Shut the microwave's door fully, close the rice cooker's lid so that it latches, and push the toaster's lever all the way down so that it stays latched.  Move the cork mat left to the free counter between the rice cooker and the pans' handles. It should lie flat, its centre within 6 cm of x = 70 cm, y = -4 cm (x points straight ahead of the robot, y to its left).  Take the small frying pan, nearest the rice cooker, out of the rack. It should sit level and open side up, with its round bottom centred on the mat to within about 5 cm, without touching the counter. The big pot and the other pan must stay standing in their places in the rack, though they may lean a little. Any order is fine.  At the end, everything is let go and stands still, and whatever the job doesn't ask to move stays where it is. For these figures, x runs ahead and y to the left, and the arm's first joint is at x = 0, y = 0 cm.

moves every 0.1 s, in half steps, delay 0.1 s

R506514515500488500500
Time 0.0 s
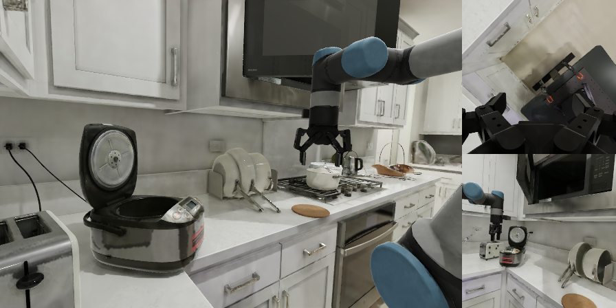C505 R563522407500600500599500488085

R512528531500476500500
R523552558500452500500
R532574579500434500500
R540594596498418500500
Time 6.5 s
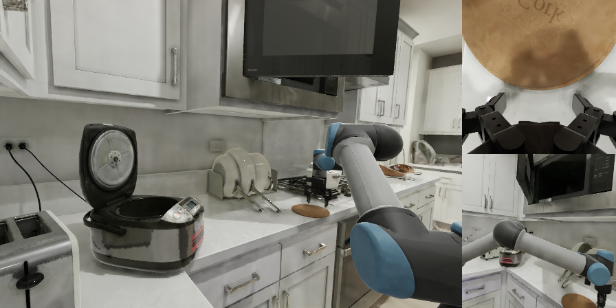C505 R622597553500600500423500564085

R450500437
R441496425
R434494417
R431494412
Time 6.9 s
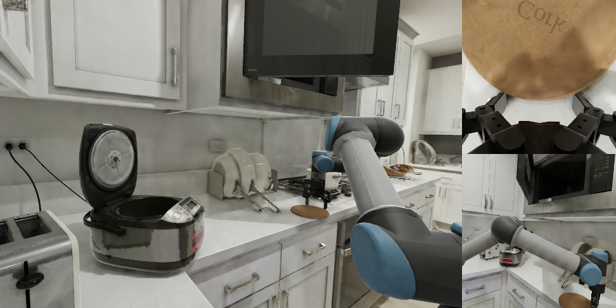C505 R618599546500600500423500564085

R429494408
R430494406500500500500
R432492403500504500500
R434492403500508500500
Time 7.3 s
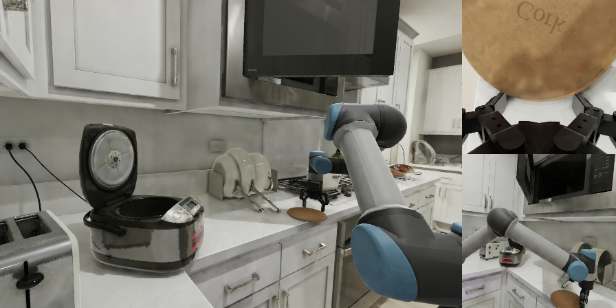C505 R610599536500600500423500564085

R434492401500514500500
R434494401500520500500
R429494408500522500500
R423494413500522500500
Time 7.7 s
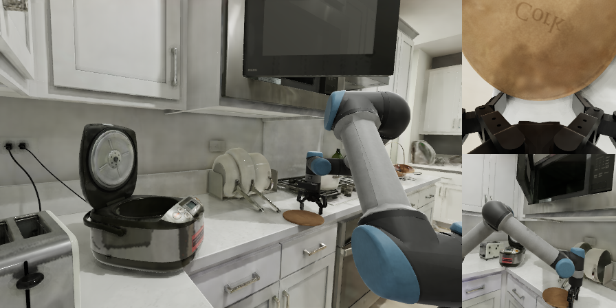C505 R602598523500600500428500569085

R416494419500524500500
R410494424500526500500
R407494427500530500500
R405494429500534500500
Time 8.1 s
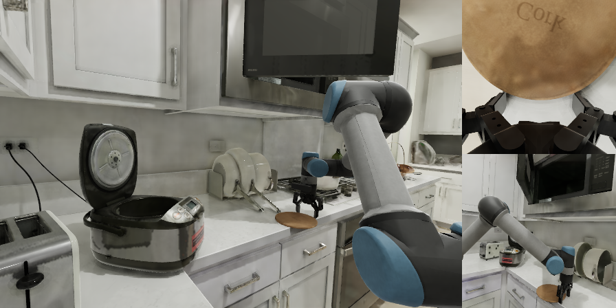C505 R592598514500600500435500576085

R403496433500536500500
R402496435500538498500
R398496442500532498500
R395496448500526500500
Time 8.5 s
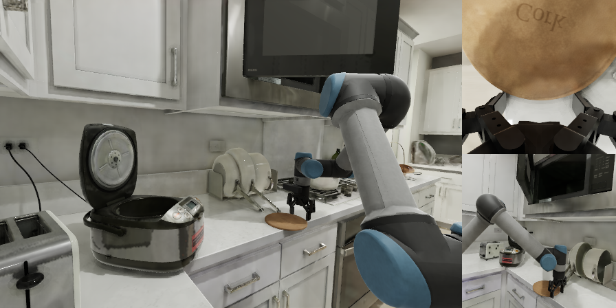C505 R583598507500600500446500584085

R392496455500518500500
R390498459500510500500
R389498463
R387498465
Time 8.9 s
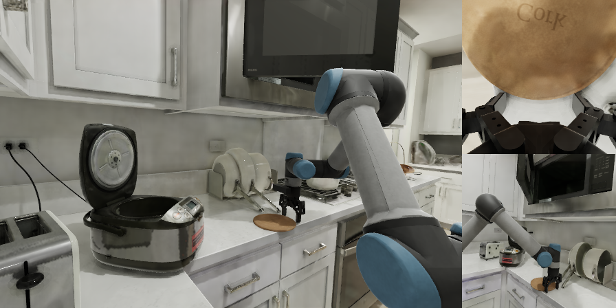C505 R570599502500600500454500589085

R387496465
R387496467
R387496467
R388496469
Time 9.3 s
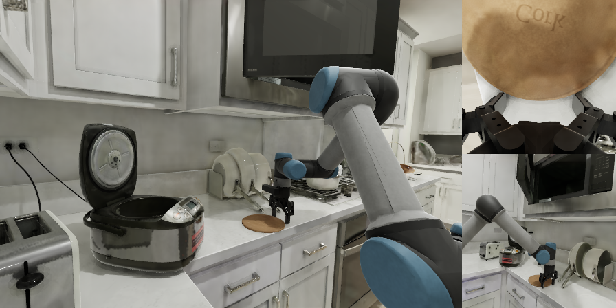C505 R558598498500600500455500589085

R392498469
R398500470
R423500477
R448500484
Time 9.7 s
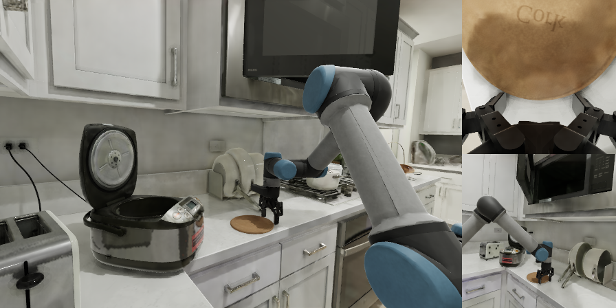C505 R544598494500600500455500589085

R469500490
R483500492
R489500495
R493500495
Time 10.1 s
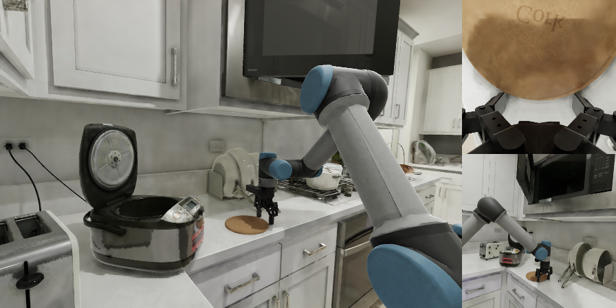C505 R540598494500600500455500589085

R498500496
hold
hold
hold
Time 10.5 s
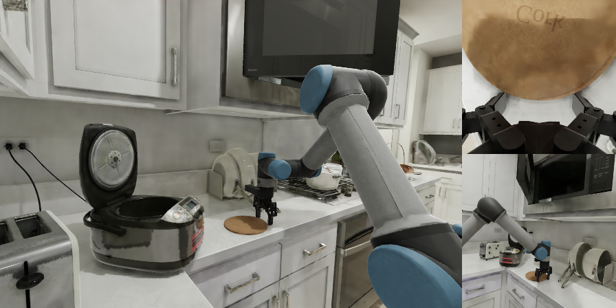C505 R539598493500600500454500589085

hold
R506476503
R511454505
R508430519501514510494
R508410535502528520494
R502406554504546532485
R496406571503560542485
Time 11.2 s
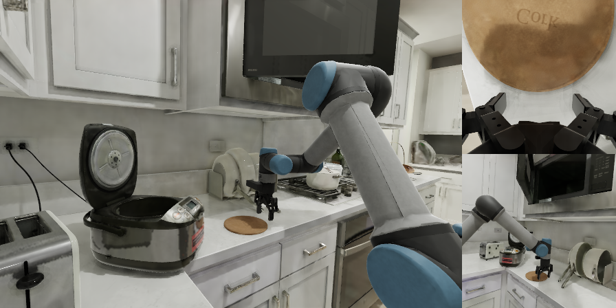C505 R540591495496600500460499592081

R494410581504570548481
R490412588504574552482
R491414590505576556480
R491414592505578556482
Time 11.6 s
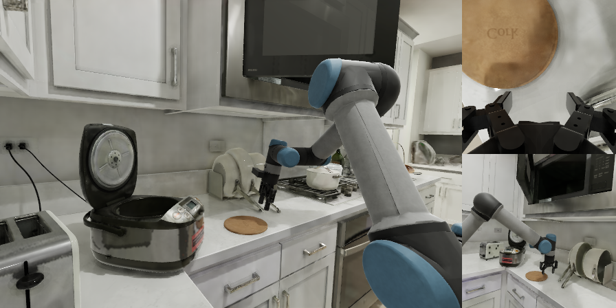C505 R539581504477597505489493599064

R491412592505578556480
R491412594505578556482
R491412594505578556480
R491414594505578556482
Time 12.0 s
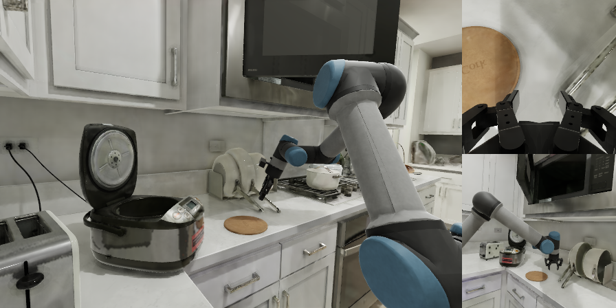C505 R537573513461591515519492598049

R485440594511578555484
R477468595516578552486
R469510590521572544493
R462544585527566537495
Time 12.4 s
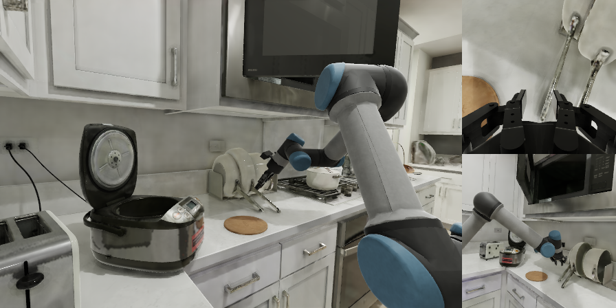C505 R535565525449579534551496586033

R460560571527556527500
R461566559525548521500
R471552540518534514500
R481536524511522509500
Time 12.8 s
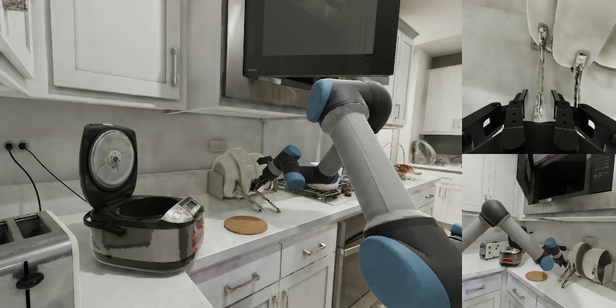C505 R531571534451568554571495570030

R490520513507512505500
R495508507504506503500
R497504504
hold
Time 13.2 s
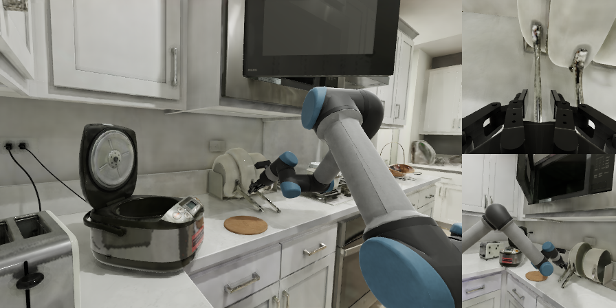C505 R529575536453565560576495565030

hold
hold
hold
hold
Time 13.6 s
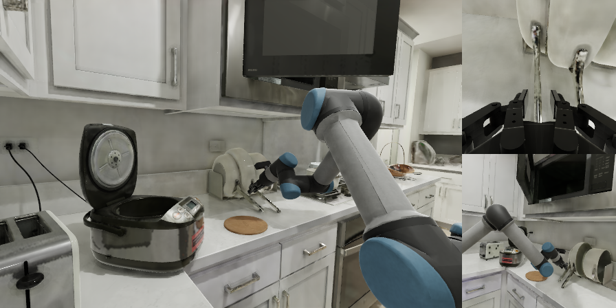C505 R529575537453564561576495564030

hold
R489510509
R480522520
R471534530
R464542537
R466544538
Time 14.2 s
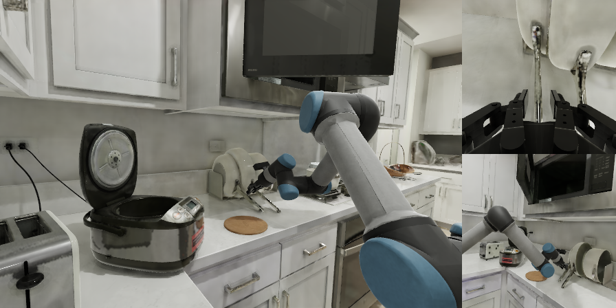C505 R527577539453564561576494565030

R468544536
R472540534
R474538531
R481528524498500500470
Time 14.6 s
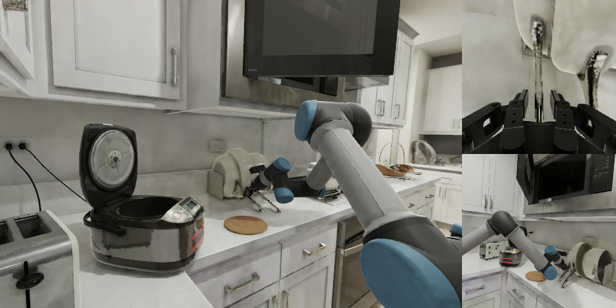C505 R523582543453564561576494565030

R488520516498500500470
R493512509498500500470
R497508504
R498506502500500498481
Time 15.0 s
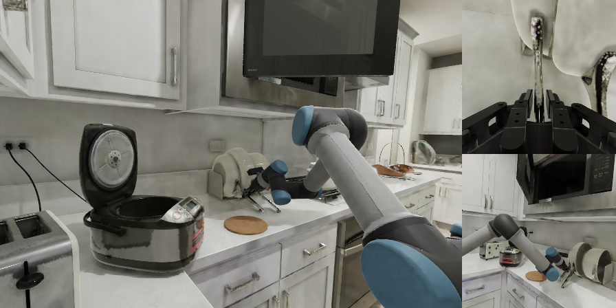C505 R521584546453564561576495565016

R500504500500500498488
R502504500500500498488
R502504500500500500488
R502504498
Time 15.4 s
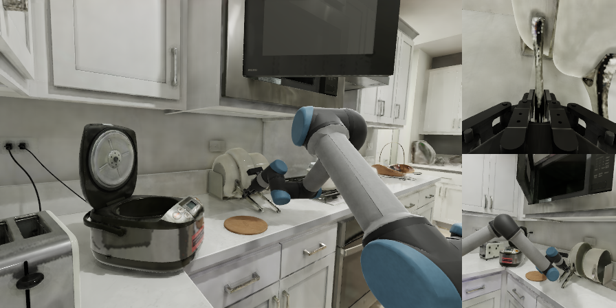C505 R521584546453564561576494565012

R502504498
R502504498
R502504498
R502504498
R502504498
R502504498
R502504498
R502504500
R502504500
R502504500
R502504500
R502504500
R502504500
R502504500
R502504500
R502504500
R507488493500500504490
R510472485503500508490
R515454478505500511490
R517438476510498515490
R519422478512498517490
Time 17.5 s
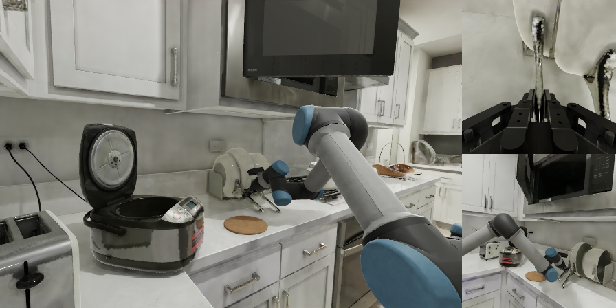C505 R521583544451563561576496565012

R520414480514498518490
R518408480514498518490
R518406482514500518490
R518404482516500518490
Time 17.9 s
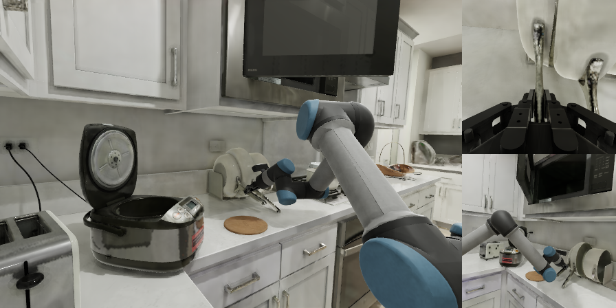C505 R523576541446557563576499566012

R518402482516500518490
R519404478516500518490
R523406473516500516490
R531418460516500514490
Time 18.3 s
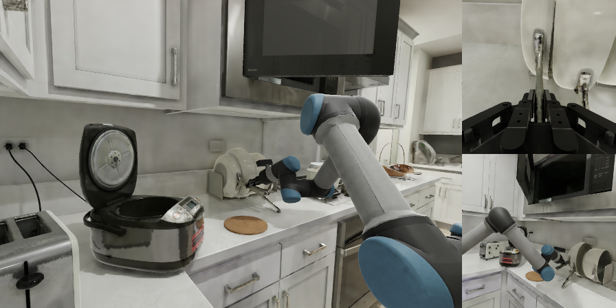C505 R525567538442549565575501566012

R538430449513500510490
R547446436513500509490
R552456427511502507490
R559466418511502505490
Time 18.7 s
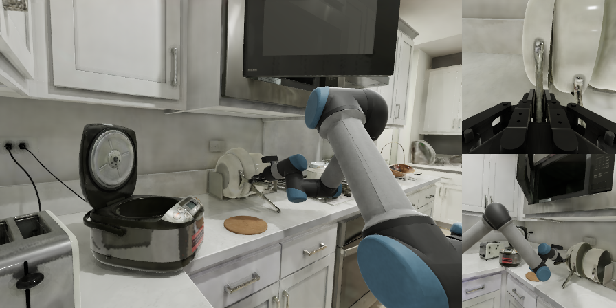C505 R529561532440543567575502566012

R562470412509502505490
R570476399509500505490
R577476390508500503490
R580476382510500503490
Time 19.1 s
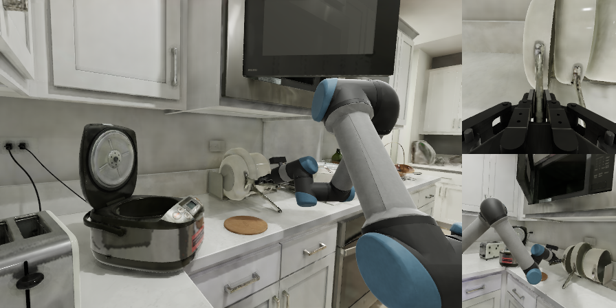C505 R535560521439541568575503566012

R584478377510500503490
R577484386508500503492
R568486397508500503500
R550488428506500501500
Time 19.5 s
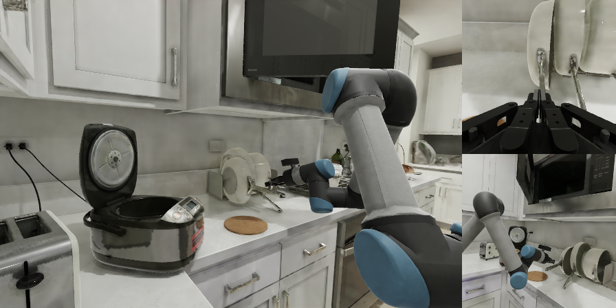C505 R546558505438538569575502566001

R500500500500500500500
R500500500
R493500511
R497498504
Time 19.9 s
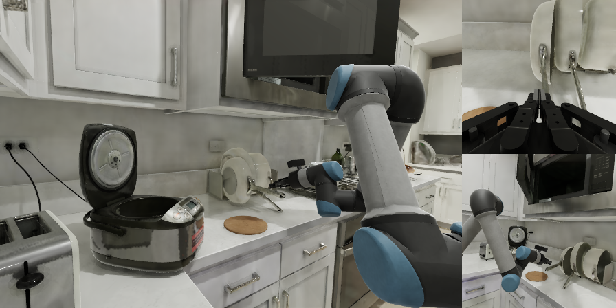C505 R548559502438537569575502566001

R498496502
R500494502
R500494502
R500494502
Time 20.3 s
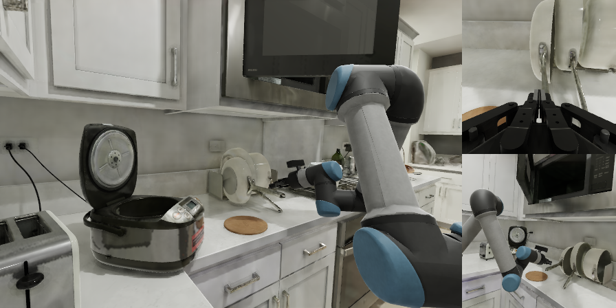C505 R548559502438538569575502566001

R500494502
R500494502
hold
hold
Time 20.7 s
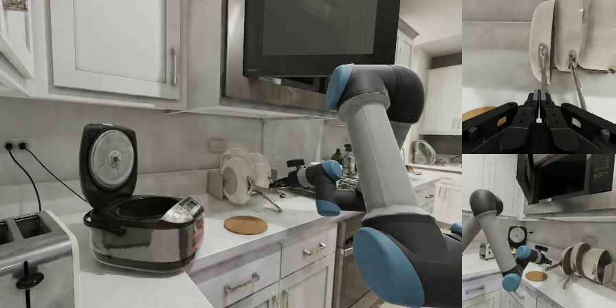C505 R548558503439538569575502566001

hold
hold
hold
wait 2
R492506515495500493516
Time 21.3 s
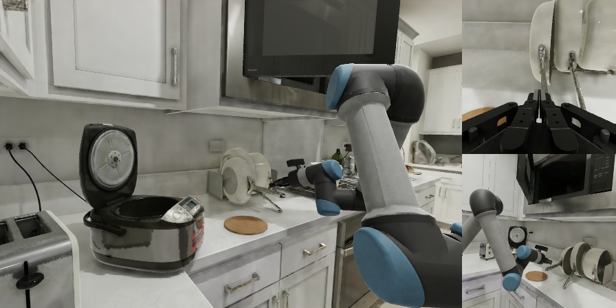C505 R548558503439538569575502566001

R482512532490500485516
R473518547485500480530
R468522556483500476530
R464530557486500482521
